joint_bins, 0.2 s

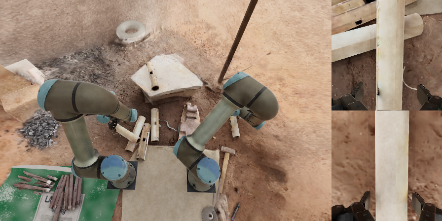R joints 44 -43 107 -155 -91 -45, 499 -558 44, 0 0 -100, 1 100 0, 69. L joints 86 -67 137 -147 -93 -60, 348 325 120, -22 -3 -98, -82 55 17, 87. Camera -175 -24 1287, 50 1 -87, 3 -100 1

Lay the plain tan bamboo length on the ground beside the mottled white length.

128 116 130 139 128 128 203 127 140 130 114 128 127 254
